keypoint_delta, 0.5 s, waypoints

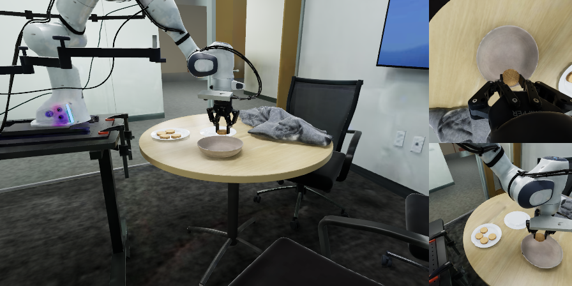R 34 336 1083, 1 100 -1, -88 1 47, 46. Camera 415, 0 34 94, 100 0 0

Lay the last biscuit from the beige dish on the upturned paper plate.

R358518632467501537533500466
